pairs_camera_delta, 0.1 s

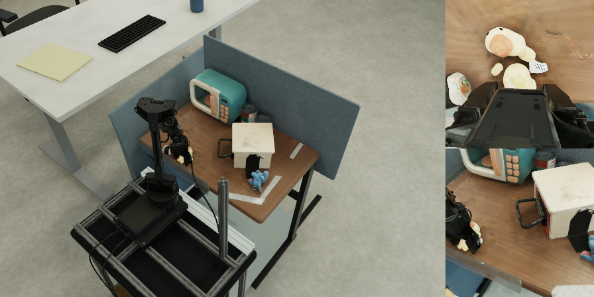R -155 43 1359, 1 69 72, 79 44 -43, 49. Camera 1041, 0 -68 -73

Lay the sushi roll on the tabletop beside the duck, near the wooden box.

position x=-5 y=-26 z=-18 rotation rx=-0.2 ry=-0.4 rz=-0.3 grip=+1
